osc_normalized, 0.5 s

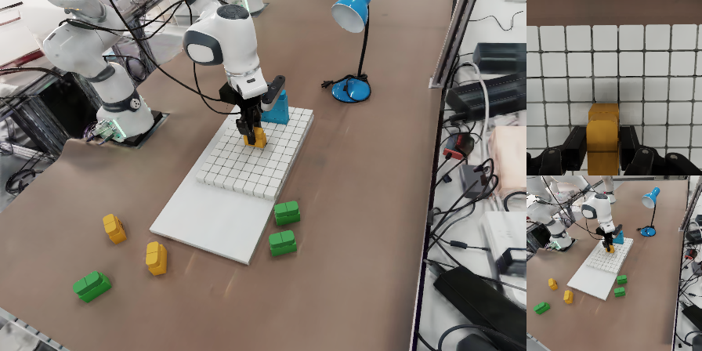R 494 0 84, 0 -1 -100, 0 -100 1, 30. Camera 857 -626 722, -33 57 -75, 92 37 -12

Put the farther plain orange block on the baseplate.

[-0.004, 0.001, -0.008, 0.000, 0.000, 0.000, 0.99]
